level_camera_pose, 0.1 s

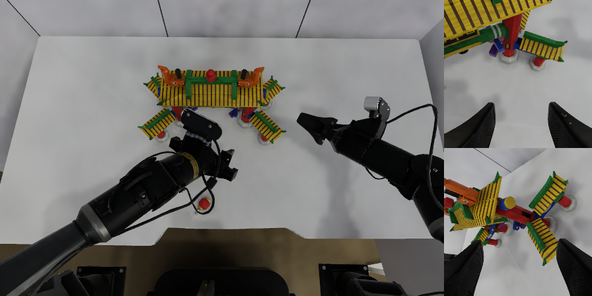R 190 551 225, -64 43 63, 65 75 15, 68. L -5 581 176, 43 76 48, 84 -16 -51, 49. Camera 750, 0 96 29, 100 0 0
R548638306436543563565575515068 L499645294543576548584484449049

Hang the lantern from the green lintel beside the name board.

R548638306436543563565575515069 L495654284557569544577472443058
